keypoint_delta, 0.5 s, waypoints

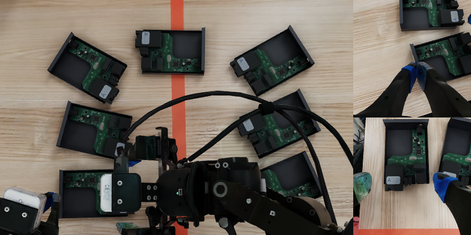R -84 663 6, -71 71 -2, -2 1 100, 74. L -175 657 2, 20 71 68, 96 1 -28, 0. Camera 705, -1 99 17, 100 1 0

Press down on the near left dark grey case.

R501507500500500505500499496 L502505495501500498501501498
